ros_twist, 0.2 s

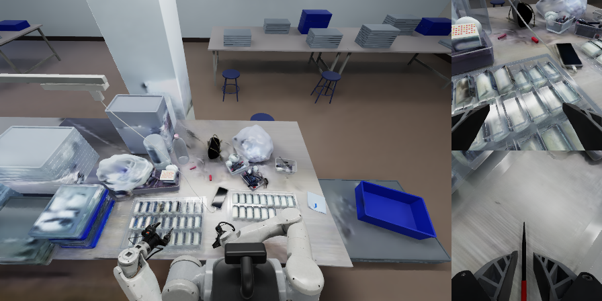R 248 89 21, 34 25 -91, 60 -80 0, 17. L 259 394 174, 76 -32 -56, -37 -93 2, 80. Camera -46 59 1202, 64 0 -76, 1 -100 0

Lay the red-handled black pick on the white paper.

right_twist: {linear: {x: -0.003, y: -0.003, z: -0.004}, angular: {x: 0.00, y: 0.00, z: 0.00}}
right_gripper: {position: 0.016}
left_twist: {linear: {x: 0.000, y: 0.000, z: 0.000}, angular: {x: 0.00, y: 0.00, z: 0.00}}
left_gripper: {position: 0.080}
